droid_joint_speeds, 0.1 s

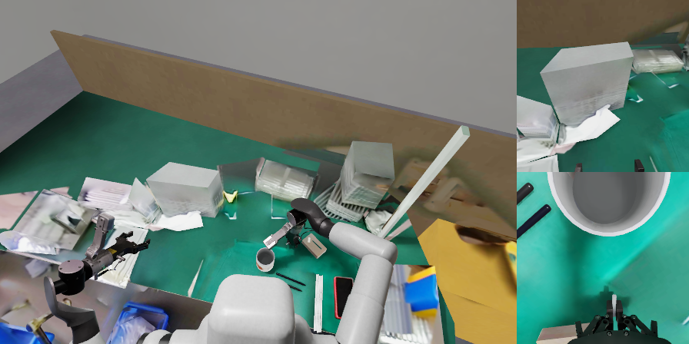R joints 87 28 -116 -73 13 7 60, 473 -145 44, 1 5 -100, 83 56 3, 4. L joints 22 41 -56 -118 -11 59 -72, 358 429 283, 75 -32 -58, -37 -93 3, 71. Camera -59 -8 1217, 62 1 -78, 3 -100 1

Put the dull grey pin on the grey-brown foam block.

[-0.05, 0.39, 0.14, -0.15, 0.66, 0.85, -0.34, 1.00, 0.00, 0.00, 0.00, 0.00, 0.00, 0.00, 0.00, 0.00]
